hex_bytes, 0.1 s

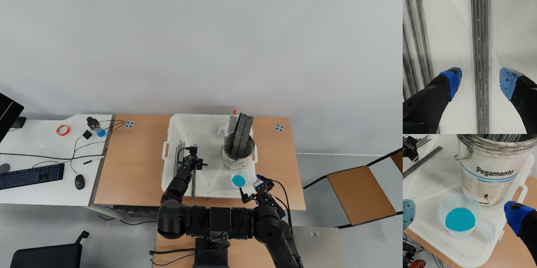R 218 1047 294, -42 40 81, 87 -7 48, 93. L -60 1201 438, 3 95 31, 99 0 -10, 40. Camera 1240, -1 88 47, 100 1 0

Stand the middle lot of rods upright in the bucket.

8008008008008008000008267F681781A7D97C3935
